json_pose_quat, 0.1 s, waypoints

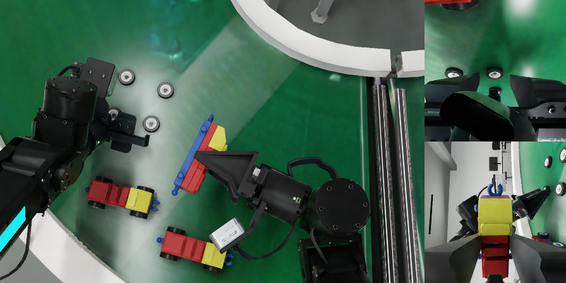R 452 63 135, 20 98 0, 0 0 -100, 31. L 511 237 18, 55 -2 -83, 3 100 0, 45. Camera 328 19 750, 24 6 -97, 24 -97 0
{"right": {"position": [0.452, 0.063, 0.135], "rotation": [0.702, -0.705, 0.070, -0.069], "gripper": 0.031}, "left": {"position": [0.511, 0.237, 0.018], "rotation": [0.289, 0.016, 0.957, -0.004], "gripper": 0.045}}

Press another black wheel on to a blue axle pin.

{"right": {"rotation": [0.699, -0.708, 0.074, -0.072], "gripper": 0.016}, "left": {"position": [0.512, 0.237, 0.012], "rotation": [0.290, 0.016, 0.957, -0.004]}}
